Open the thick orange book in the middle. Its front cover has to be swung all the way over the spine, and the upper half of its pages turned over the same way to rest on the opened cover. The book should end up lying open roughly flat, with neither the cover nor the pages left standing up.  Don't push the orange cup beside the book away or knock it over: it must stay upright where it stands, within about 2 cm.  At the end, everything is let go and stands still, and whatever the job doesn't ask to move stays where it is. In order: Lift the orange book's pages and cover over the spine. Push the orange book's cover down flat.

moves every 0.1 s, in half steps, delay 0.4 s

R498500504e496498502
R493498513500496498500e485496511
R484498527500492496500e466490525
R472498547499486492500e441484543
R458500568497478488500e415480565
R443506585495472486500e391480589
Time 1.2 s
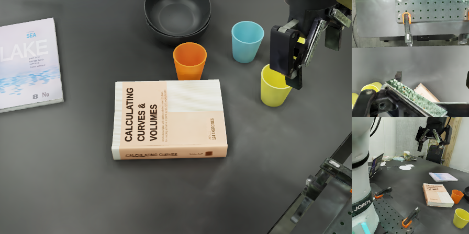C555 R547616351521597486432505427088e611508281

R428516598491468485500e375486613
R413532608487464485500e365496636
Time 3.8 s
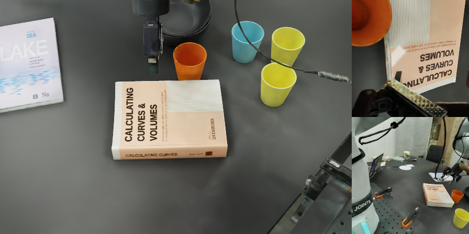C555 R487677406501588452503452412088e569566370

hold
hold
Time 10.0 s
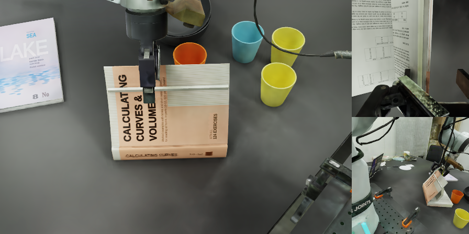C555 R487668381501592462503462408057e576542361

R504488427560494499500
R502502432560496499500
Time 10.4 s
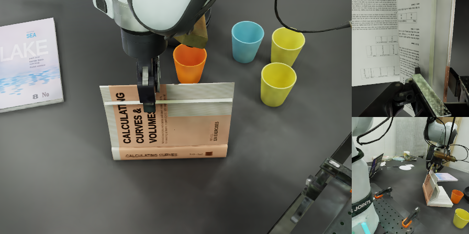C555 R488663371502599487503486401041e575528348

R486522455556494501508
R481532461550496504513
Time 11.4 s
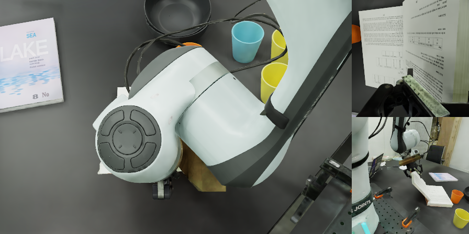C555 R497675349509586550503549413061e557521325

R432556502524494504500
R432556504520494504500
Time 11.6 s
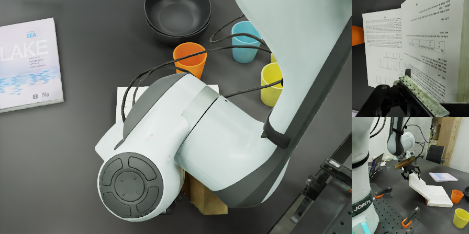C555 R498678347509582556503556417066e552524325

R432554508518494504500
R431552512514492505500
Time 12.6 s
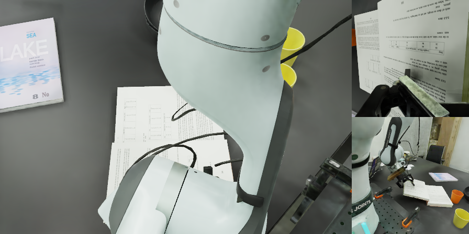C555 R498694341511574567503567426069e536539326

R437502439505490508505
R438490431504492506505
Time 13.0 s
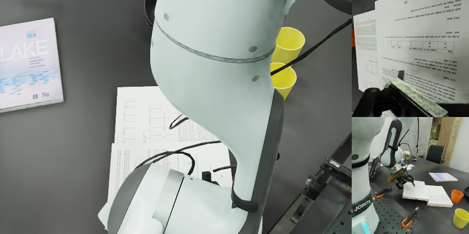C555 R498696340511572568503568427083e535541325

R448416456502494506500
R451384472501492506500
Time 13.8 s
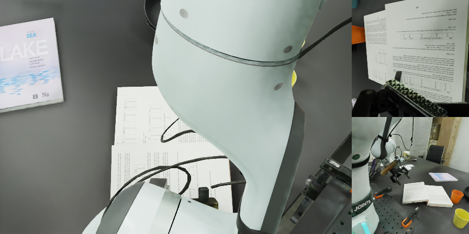C555 R495678330511571570501570429088e541530318

R452500480494492502500
R454500482494492502500
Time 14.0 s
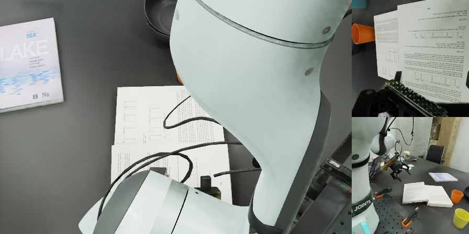C555 R496674331510570571501571430088e544527316

R463502487496494502500
R477506492
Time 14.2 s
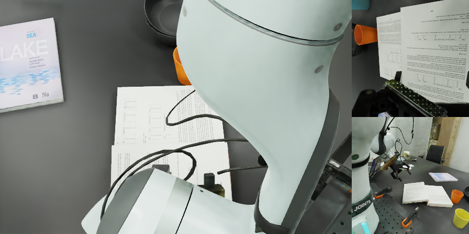C555 R496674331510570571502571430088e545526316

R488510497
R496512498
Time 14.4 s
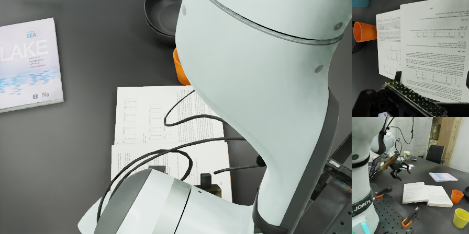C555 R494673330508570571503571429088e545526316

R498510500
R500506502
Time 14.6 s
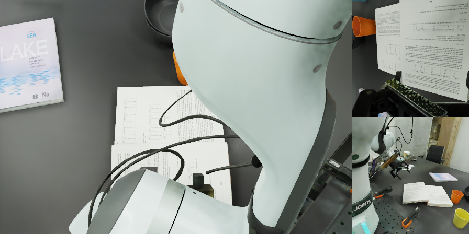C555 R491672329507571570504570429088e545526316

hold
R500498504
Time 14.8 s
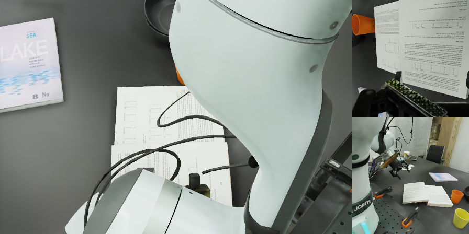C555 R491673329507571570504570428088e544527316

R500496502
R500496502
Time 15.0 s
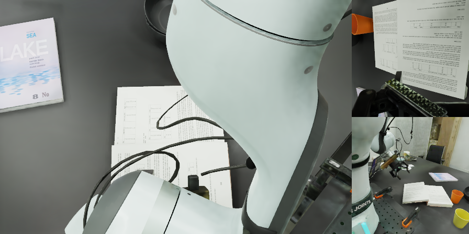C555 R491674328507572569504569428088e544527317

R500496502
R500496502
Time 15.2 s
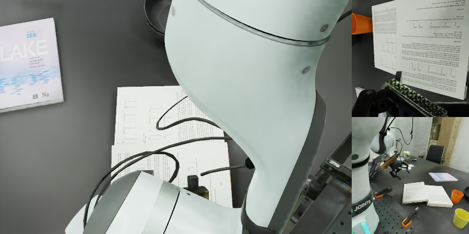C555 R491674328507572569504569428088e544527317

R502496502
R502496502
R502496502
R502496502
R502496502
R502496502
R502496502
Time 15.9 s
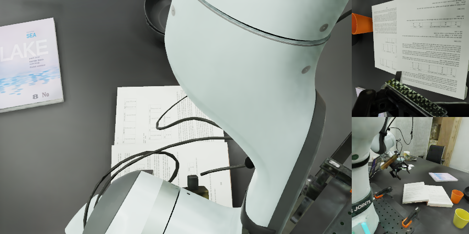C555 R490674329507572569504569428088e544527317

R502496502
R502496502
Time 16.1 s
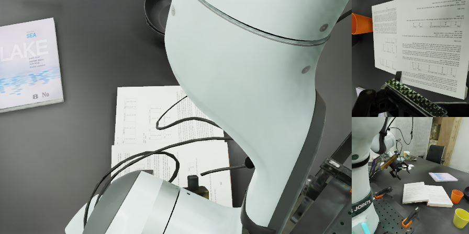C555 R490674329507572569504569428088e544527317

R502496502
R502496502
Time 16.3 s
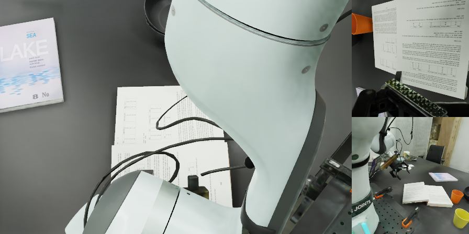C555 R490674329507572569504569428088e544527317

hold
hold
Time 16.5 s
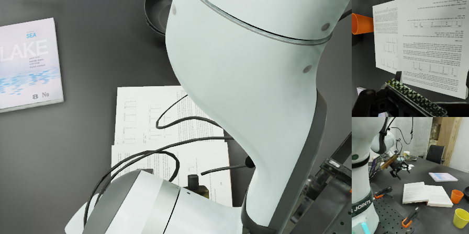C555 R490674329507571570504570428088e544527317

done
